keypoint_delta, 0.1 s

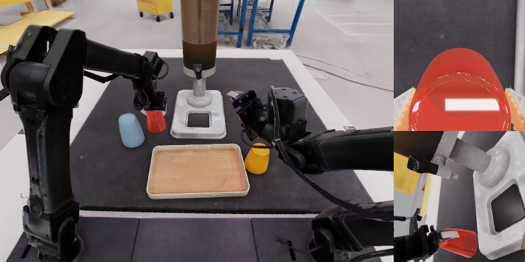R 113 348 461, -38 23 90, 50 87 -1, 90. L -161 474 600, 2 93 37, 100 0 -3, 59. Camera 545, 0 69 72, 100 0 0

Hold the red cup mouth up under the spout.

R496496499503481498482492502 L501498500492500498509501497
